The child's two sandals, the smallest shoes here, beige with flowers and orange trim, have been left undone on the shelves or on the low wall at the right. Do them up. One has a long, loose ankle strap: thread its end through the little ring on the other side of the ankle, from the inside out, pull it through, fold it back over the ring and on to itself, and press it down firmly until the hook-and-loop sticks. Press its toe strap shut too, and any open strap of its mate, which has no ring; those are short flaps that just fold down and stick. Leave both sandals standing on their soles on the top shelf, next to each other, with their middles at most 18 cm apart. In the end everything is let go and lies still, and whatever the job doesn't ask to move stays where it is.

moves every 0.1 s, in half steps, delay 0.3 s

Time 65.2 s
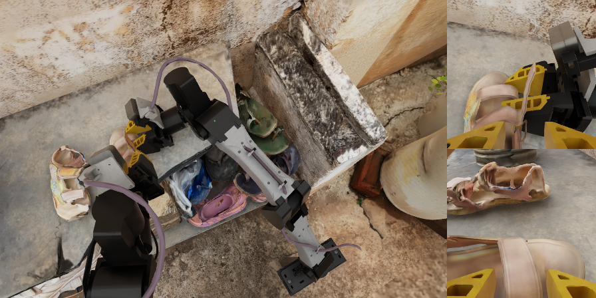C570 R442652315408522467468506594031 L451632298474536590590475536025

R506506505498502497488
R506508505498502497488
R505506507499502498494
R505506504499502498494
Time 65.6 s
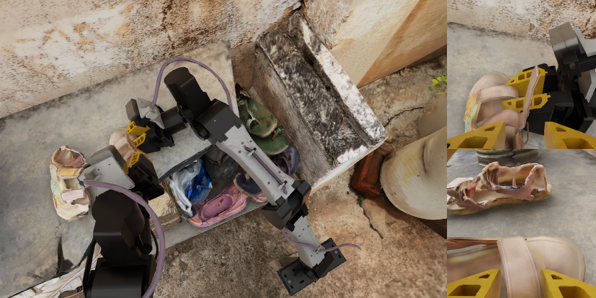C570 R442652315408522466467507594024 L451632298474536590590475536025

R505508504499502498494
R505508504498502497504
R505508504
R505508504
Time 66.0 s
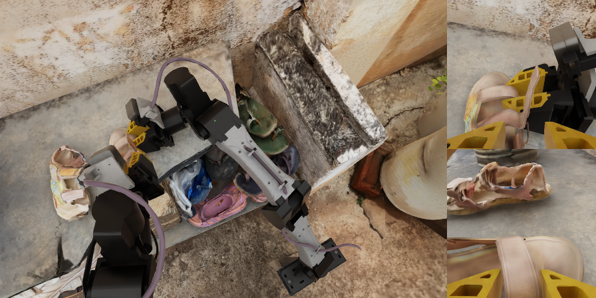C570 R442652315408522467467507594023 L451632298474536590590475536025

R505506504
R505506504
R505506504
R505506504
R505506504 L501504509496504512500
R505506504 L502510518492508524500
R505506504 L502516525488508535495
R505506504 L501520526485508539495
R505506504 L496514519488506532500
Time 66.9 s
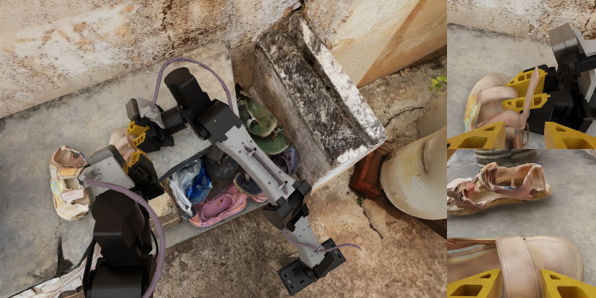C570 R442652315408522467468507594023 L451632298474535590590476535025

R505506504 L491508516493502522500
R505506504 L489504512497500514500
R505506504 L489504512498498511500
R505506504 L487510513496498508500
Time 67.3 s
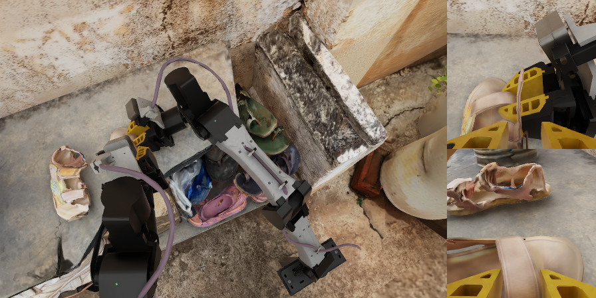C570 R442652315408522467468507594023 L452634303474536590595491531021

R505506504 L487512516497496507500
R505506504 L486510512499496506500
R505506504 L486506505498496504500
R505506504 L486510500496496505500
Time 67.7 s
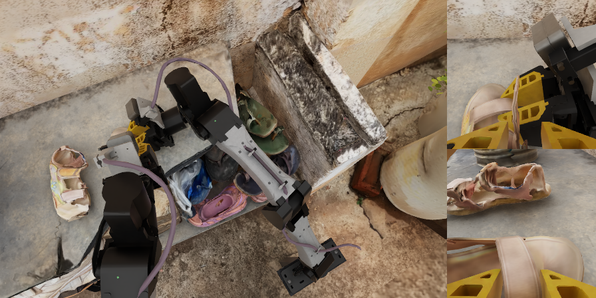C570 R442652315408522467468507594023 L452635305474535590595494530021

R505506504 L488510501495496503500
R505506504 L488510501493496505500
R505506504 L488510501495496503500
R505506504 L489508498496496505500
R505506504 L493506497
